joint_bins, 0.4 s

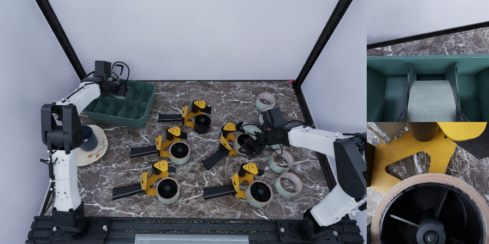R joints 20 98 51 -18 -19 -29, 335 -231 38, 28 43 -86, 79 -61 -5, 87. L joints -6 135 112 -27 4 6, 607 340 87, 63 -13 -76, -19 -98 0, 48. Camera -121 12 860, 57 3 -82, 2 -100 -2

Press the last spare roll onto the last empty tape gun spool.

128 125 130 124 128 128 255 128 118 129 123 129 127 85
